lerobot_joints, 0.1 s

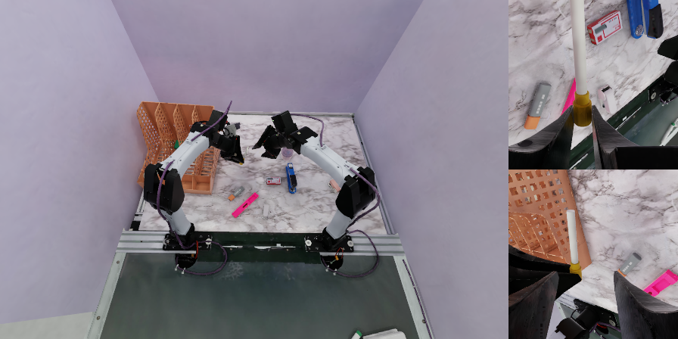R joints 35 99 90 -40 -9 63, 344 3 204, 44 49 -75, -26 -73 -64, 51. L joints -21 98 85 -51 31 -17, 316 83 168, 17 -62 -77, -24 -78 58, 15. Camera -180 34 939, 50 -1 -86, 1 -100 2
{"right_j1.pos": 34.8, "right_j2.pos": 98.8, "right_j3.pos": 90.2, "right_j4.pos": -39.9, "right_j5.pos": -8.9, "right_j6.pos": 62.9, "right_grip.pos": 59, "left_j1.pos": -21.2, "left_j2.pos": 97.8, "left_j3.pos": 85.0, "left_j4.pos": -50.9, "left_j5.pos": 31.4, "left_j6.pos": -17.2, "left_grip.pos": 18}

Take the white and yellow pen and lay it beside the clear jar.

{"right_j1.pos": 34.8, "right_j2.pos": 98.8, "right_j3.pos": 90.2, "right_j4.pos": -39.9, "right_j5.pos": -8.9, "right_j6.pos": 62.9, "right_grip.pos": 60, "left_j1.pos": -22.9, "left_j2.pos": 99.5, "left_j3.pos": 86.3, "left_j4.pos": -49.0, "left_j5.pos": 35.1, "left_j6.pos": -19.0, "left_grip.pos": 0}
